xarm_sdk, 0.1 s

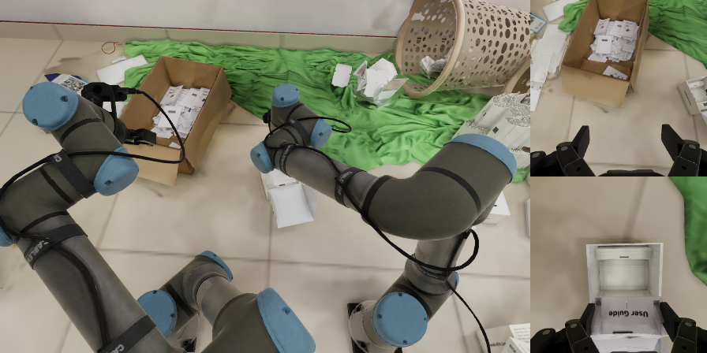R 519 -21 142, 0 0 -100, 23 -97 0, 79. L 378 362 424, 47 -1 -88, 1 -100 2, 88. Camera -105 25 1048, 53 1 -85, 1 -100 0
right.set_servo_cartesian([519.3, -20.6, 141.8, -180.0, -0.2, 13.4])
right.set_gripper_position(764)
left.set_servo_cartesian([378.0, 362.5, 424.2, 178.9, -28.2, 1.0])
left.set_gripper_position(850)

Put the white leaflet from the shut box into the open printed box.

right.set_servo_cartesian([519.3, -20.7, 123.9, -180.0, -0.1, 13.3])
right.set_gripper_position(659)
